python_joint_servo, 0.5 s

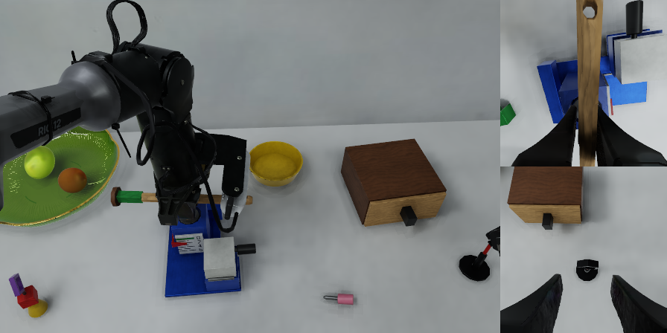R joints -6 69 -33 22 29 -29, 281 -293 120, 57 6 -82, 11 -99 0, 47. L joints -22 115 -92 -1 68 71, 371 113 87, 3 -1 -100, -100 9 -3, 14. Camera 8 25 540, 69 0 -72, -3 -100 -3
right.servo_j([-0.098, 1.204, -0.580, 0.384, 0.504, -0.510])
right.gripper.move(0.047)
left.servo_j([-0.387, 2.015, -1.603, -0.021, 1.185, 1.232])
left.gripper.move(0.014)

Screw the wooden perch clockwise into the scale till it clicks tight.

right.gripper.move(0.049)
left.servo_j([-0.385, 2.019, -1.598, -0.020, 1.179, 1.434])
left.gripper.move(0.012)
